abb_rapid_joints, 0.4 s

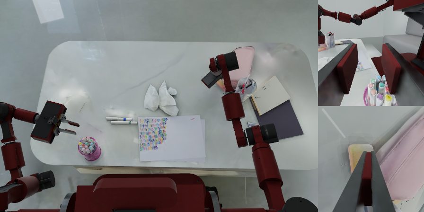R joints 157 -87 -110 -38 -1 86 -28, 711 -355 61, 34 -30 -89, 52 -73 44, 0. L joints -107 -84 75 -90 -102 119 70, 381 290 216, -27 -96 0, -96 27 -1, 28. Camera -40 -41 1319, 43 -1 -90, -1 -100 0
T_ROB_R: MoveAbsJ [156.6,-86.8,-110.2,-38.3,-0.6,85.7,-28.3], vmax, fine, tool0;
T_ROB_R: g_MoveTo 0.0;
T_ROB_L: MoveAbsJ [-107.3,-84.3,75.4,-89.8,-101.7,119.3,69.7], vmax, fine, tool0;
T_ROB_L: g_MoveTo 27.8;

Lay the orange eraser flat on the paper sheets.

T_ROB_R: MoveAbsJ [155.9,-85.9,-111.1,-37.8,0.5,83.9,-28.1], vmax, fine, tool0;
T_ROB_L: g_MoveTo 26.6;
